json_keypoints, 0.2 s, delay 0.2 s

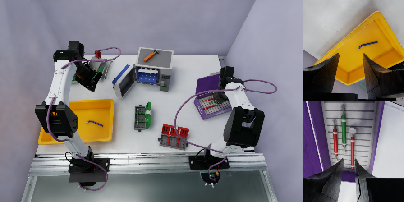R 316 -390 97, 23 -35 -91, -94 -31 -12, 21. L 348 297 206, 24 -19 -95, -64 -77 -1, 50. Camera -168 7 956, 49 -2 -87, -3 -100 1
{"right": {"points": [287.6, -347.0, 206.0, 335.0, -383.2, 99.9, 296.4, -396.0, 94.9]}, "left": {"points": [320.0, 319.1, 320.2, 326.1, 269.9, 205.5, 370.9, 323.3, 206.1]}}

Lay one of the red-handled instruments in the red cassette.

{"right": {"points": [293.4, -347.1, 205.6, 344.0, -382.6, 100.7, 305.1, -395.3, 94.4]}, "left": {"points": [320.0, 319.1, 320.1, 325.7, 269.6, 205.4, 371.0, 323.7, 206.1]}}
